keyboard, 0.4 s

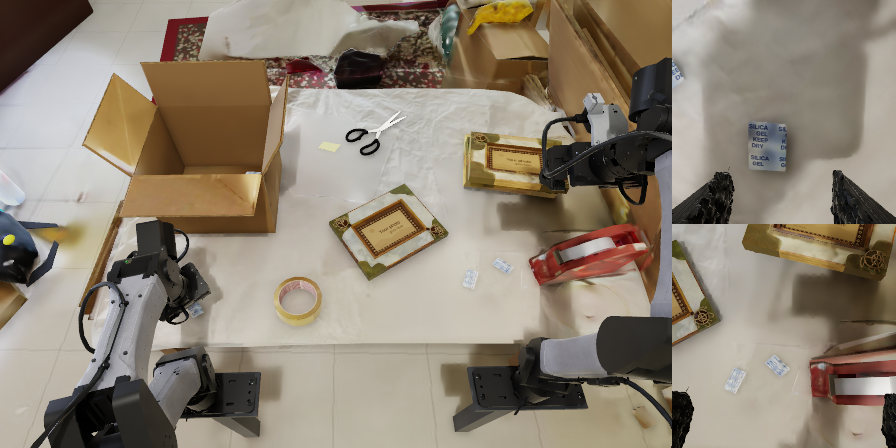R 389 538 443, -3 89 45, 100 2 4, 94. L -311 782 332, -9 96 25, 79 -9 60, 48. Camera 844, -1 84 55, 100 1 0

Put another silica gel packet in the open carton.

L> f1 k1
